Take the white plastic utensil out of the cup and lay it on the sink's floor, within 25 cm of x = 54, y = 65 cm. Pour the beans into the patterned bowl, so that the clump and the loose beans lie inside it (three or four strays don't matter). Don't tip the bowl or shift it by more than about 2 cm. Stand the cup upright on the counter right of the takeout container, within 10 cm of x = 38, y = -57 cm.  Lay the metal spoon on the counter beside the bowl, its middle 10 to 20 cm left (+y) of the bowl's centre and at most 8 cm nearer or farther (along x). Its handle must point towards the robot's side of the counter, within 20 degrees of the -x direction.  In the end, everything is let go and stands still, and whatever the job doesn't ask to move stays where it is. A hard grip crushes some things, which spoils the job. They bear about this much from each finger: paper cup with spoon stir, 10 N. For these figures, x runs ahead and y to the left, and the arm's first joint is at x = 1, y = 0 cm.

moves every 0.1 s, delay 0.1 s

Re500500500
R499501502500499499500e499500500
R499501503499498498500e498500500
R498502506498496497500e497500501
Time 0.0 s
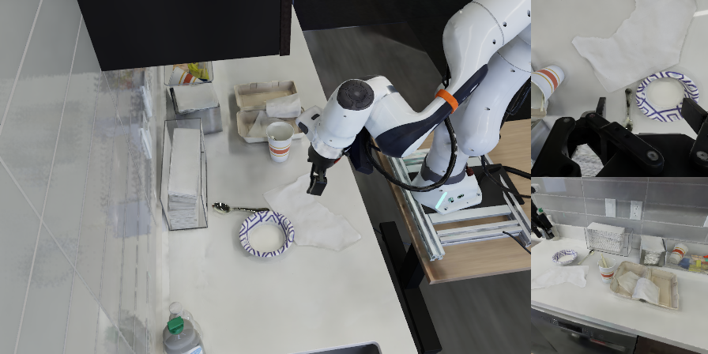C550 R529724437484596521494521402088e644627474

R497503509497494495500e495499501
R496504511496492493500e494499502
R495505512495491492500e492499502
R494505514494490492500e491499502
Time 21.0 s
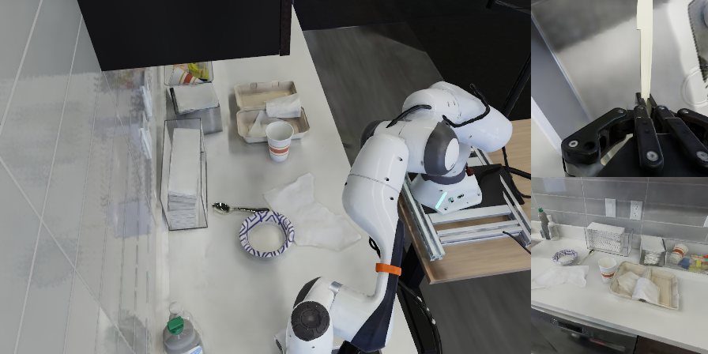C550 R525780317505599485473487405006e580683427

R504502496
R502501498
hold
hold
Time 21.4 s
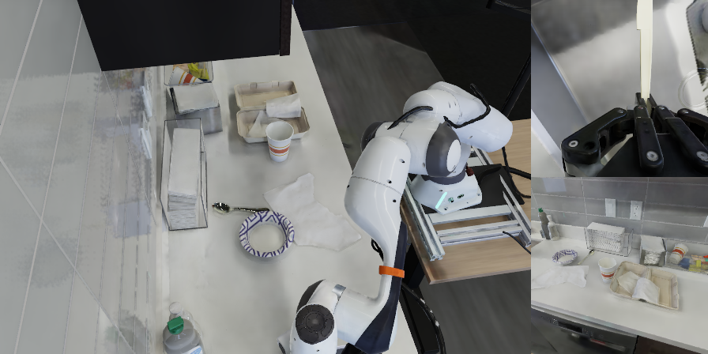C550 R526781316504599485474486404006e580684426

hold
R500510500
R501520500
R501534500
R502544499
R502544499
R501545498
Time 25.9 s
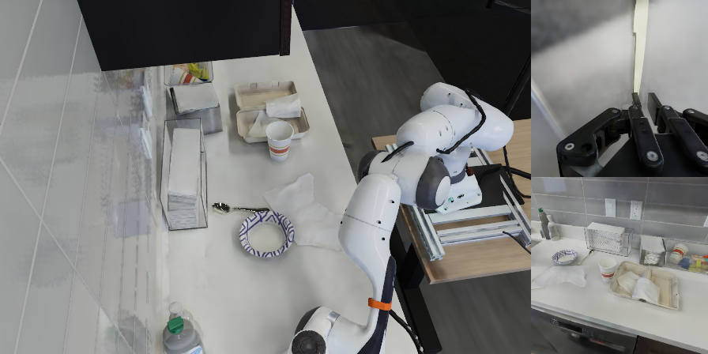C550 R526813315505599484474486405026e580703421

R500497501
R500496501
R500485501
R500473501
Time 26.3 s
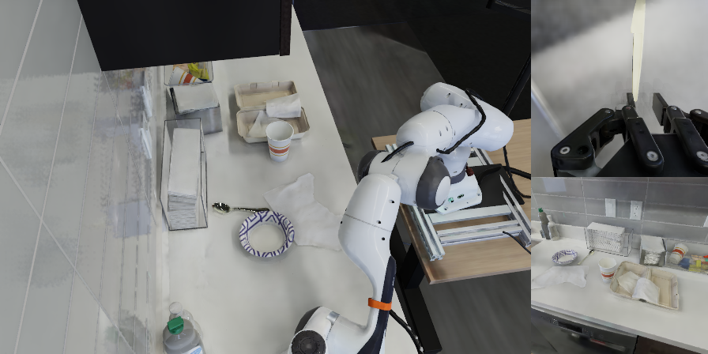C550 R526813315505599484474486405028e581702421

R501451502
R502432504
R505420511502499500500
R507416518503498499500
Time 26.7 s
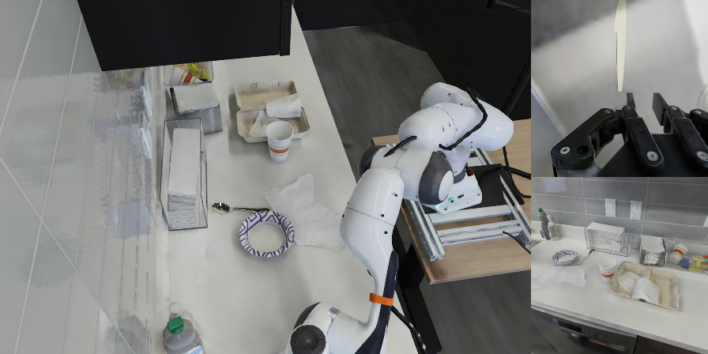C550 R523798311503598480473482405028e581695422

R507417528503496500500
R506421536503494501500
R504428547502492502500
R505433555502491502500
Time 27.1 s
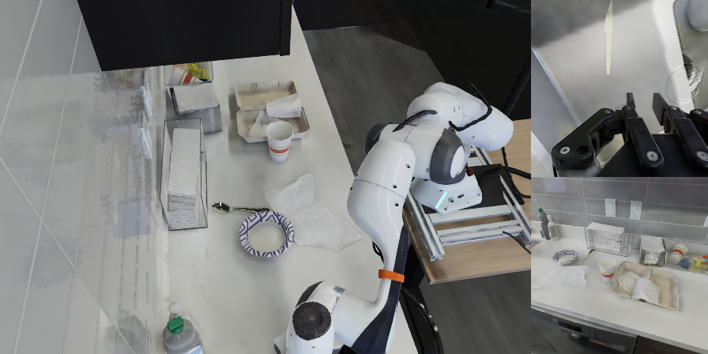C550 R521774314501598479477480405028e582679427

R505440565502490502540
R506445571501489503540
R506451577500489504540
R510468562500492503540
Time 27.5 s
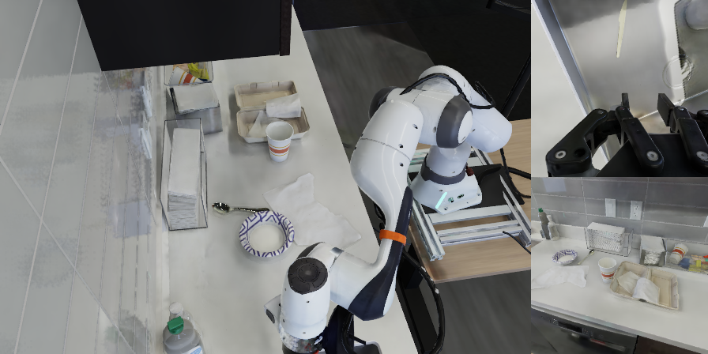C550 R517756327500597477487477403049e584663437

R511471565500492503539
R513477560500492503529
R512477560500492503520
R510477561500492504511
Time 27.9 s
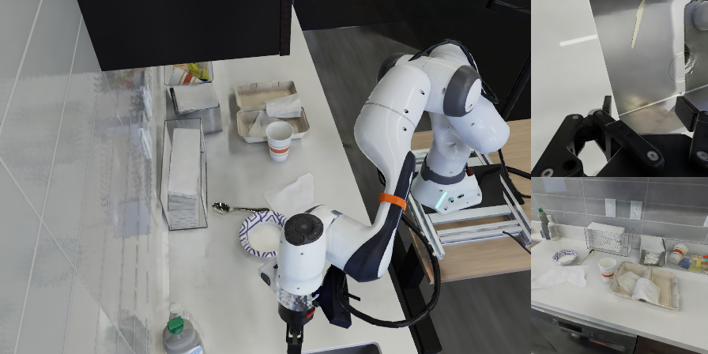C550 R516748342499597475494475403086e588651447

R512483548501494503500
R513485548500494503500
R514487549500494504500
R513487554500493504500
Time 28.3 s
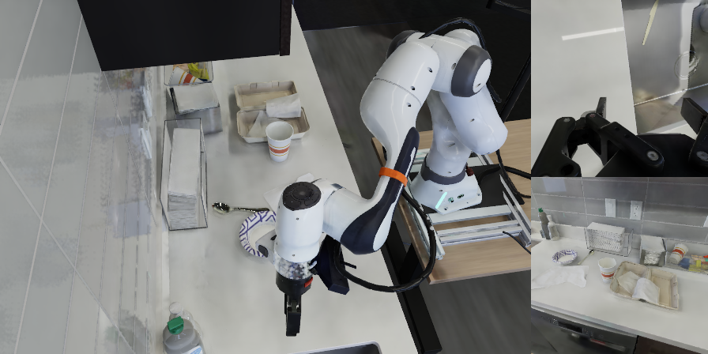C550 R515743353498596473500473404088e593644455

R513491546501495503500
R514492548500495504500
R516494550500494504500
R516495556500493504500
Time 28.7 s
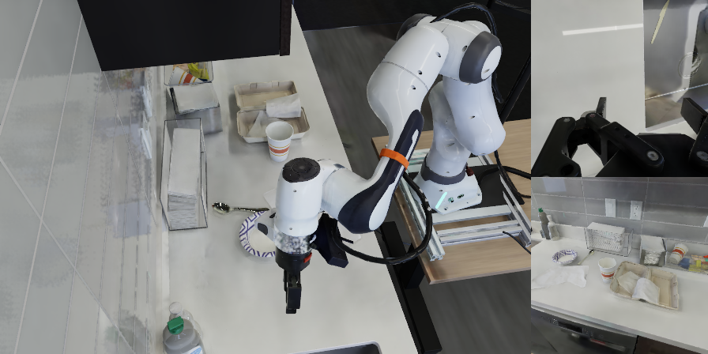C550 R514740364497596471505471404088e598639460

R515496548501495504500
R515496550501495504500
R517497551501494504500
R517497556500493505500
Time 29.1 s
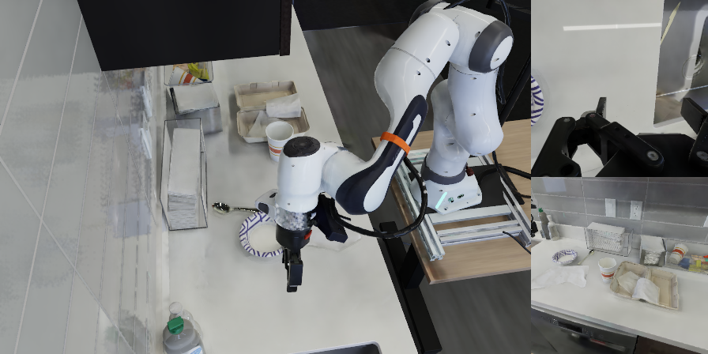C550 R514738375496595469511470405088e605635465

R515498548501495504500
R515498550501495505500
R515498552501494505500
R515499557501494505500
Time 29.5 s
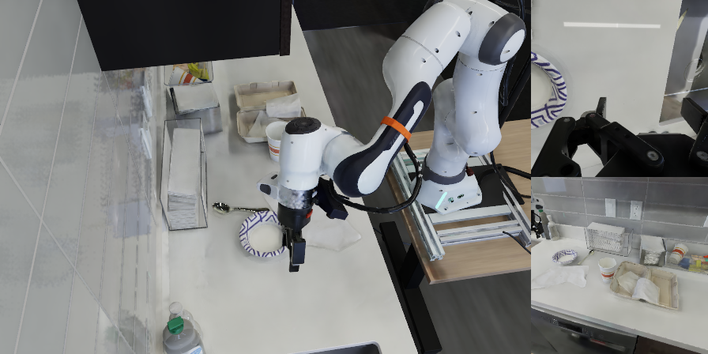C550 R515737386495594466517468407088e611631468

R514499549502495504500
R514499551502495504500
R516499551502495504500
R517499557501494504500
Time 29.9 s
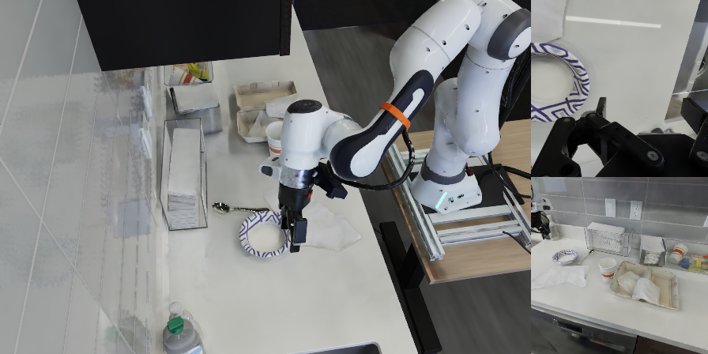C550 R515735398493593464523467408088e618629471

R517499548502495503500
R518499550502495503500
R519499550502495504500
R519500555502494505500
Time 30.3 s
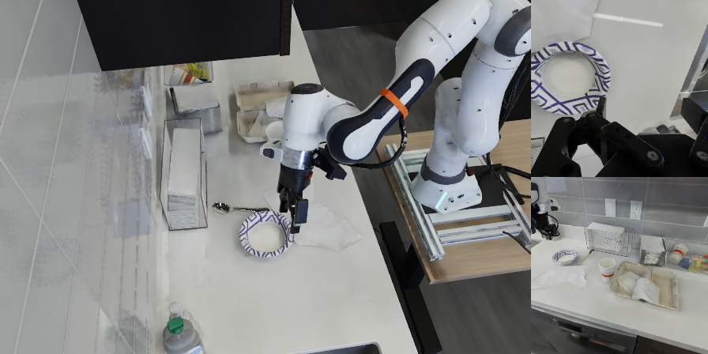C550 R515734410490592463528467410088e623628473

R519501546502496504500
R519501548503496505500
R520501549503496506500
R520501554503496507500
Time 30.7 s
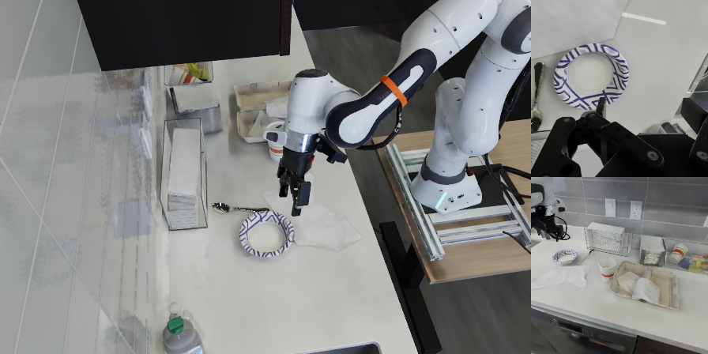C550 R515734422487592462533468411088e629627475

R518502545503497506500
R518503547503498508500
R518503548503498510500
R518504553504498512500
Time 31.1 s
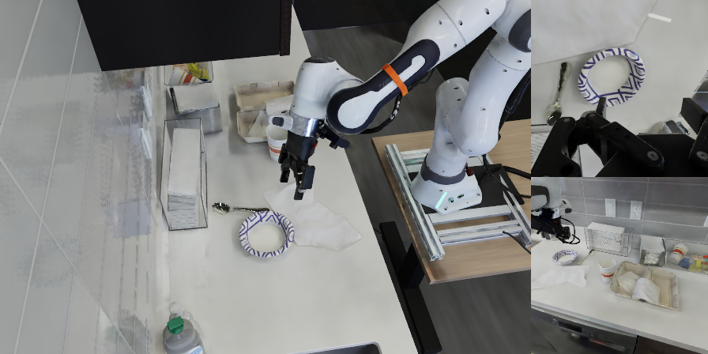C550 R516733434481590461538470412088e636627476

R518504545504499509500
R518504546504499510500
R518503547504498511500
R517504553504498512500
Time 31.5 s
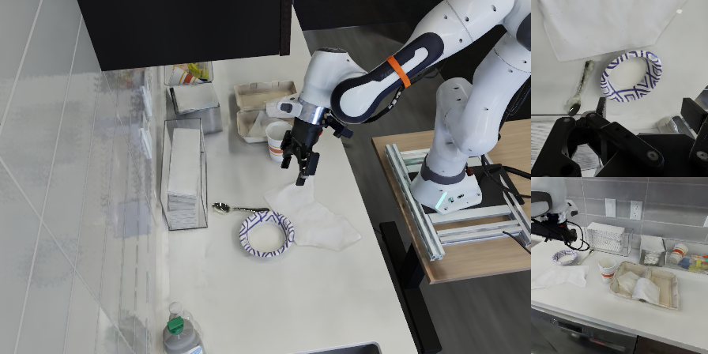C550 R517733446473588462542475412088e642627478

R517504543503499509500
R518504544503499510500
R517503545504498511500
R517503550504498512500
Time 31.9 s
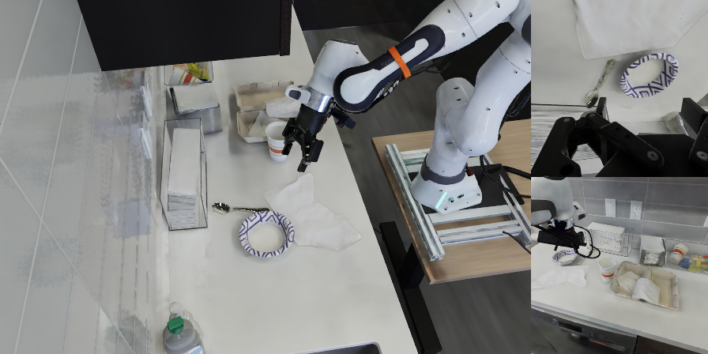C550 R518733459464585462545480413088e647627480

R517504539503498509500
R517503540503498510500
R517503541503498511500
R517503546503498512500
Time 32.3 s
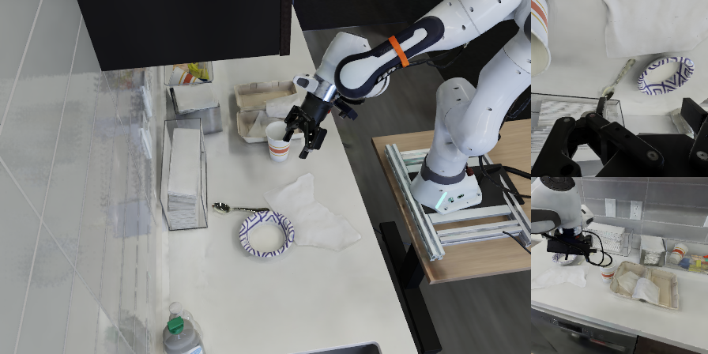C550 R519733471456581462547486413088e650628483

R516503535503498509500
R516504535503498510500
R515504536503498511500
R514505539503499512500
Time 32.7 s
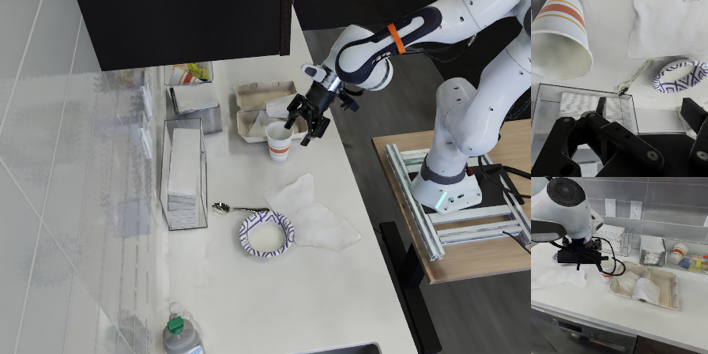C550 R520733484448577463549491413088e653629486

R513510542501501514500
R512513541500504516500
R511513530500503513500
R510518524500505512500e500502515
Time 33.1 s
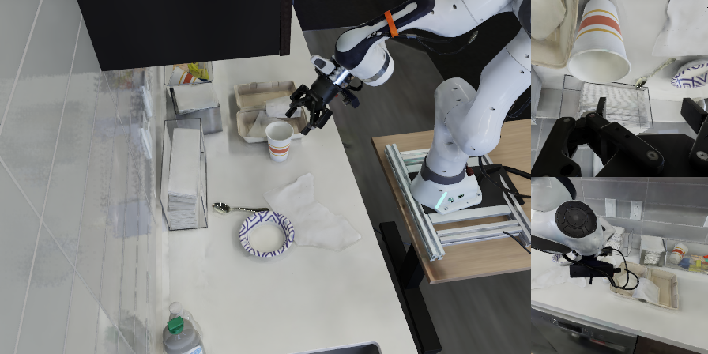C550 R521735498435567464546497411088e653629491

R507519518500506511500e494501512
R506521517500507510500
R506520512501505505500
R505518510501504504500
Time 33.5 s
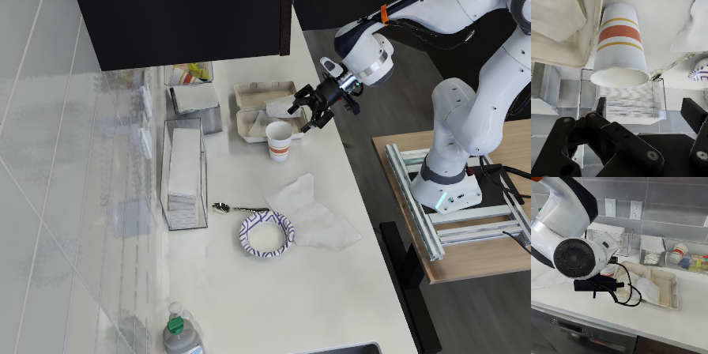C550 R521740504425558468538499408088e651630495

R503515507500504504500
R501513506499503505500
R501512506499503504500
R501511506500502504500
